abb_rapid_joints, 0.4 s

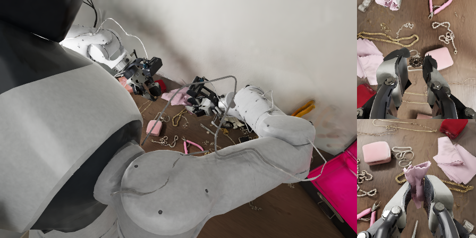R joints -8 -65 -25 -58 -48 -46 -26, 439 4 98, -14 85 -51, 98 19 5, 17. L joints 41 -33 -24 -100 45 -40 -18, 376 115 132, 11 -75 -66, -99 -12 -3, 17. Camera -79 -331 846, 48 35 -80, 60 -80 0
T_ROB_R: MoveAbsJ [-7.6,-65.2,-25.0,-58.5,-48.1,-46.4,-25.9], vmax, fine, tool0;
T_ROB_R: g_MoveTo 16.5;
T_ROB_L: MoveAbsJ [41.1,-32.9,-23.6,-100.3,44.7,-40.0,-18.3], vmax, fine, tool0;
T_ROB_L: g_MoveTo 17.0;

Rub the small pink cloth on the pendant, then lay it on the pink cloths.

T_ROB_R: MoveAbsJ [-2.4,-68.5,-27.3,-58.7,-30.2,-39.5,-2.6], vmax, fine, tool0;
T_ROB_R: g_MoveTo 1.6;
T_ROB_L: MoveAbsJ [32.2,-40.3,-18.0,-97.1,42.5,-42.9,-43.2], vmax, fine, tool0;
T_ROB_L: g_MoveTo 2.2;
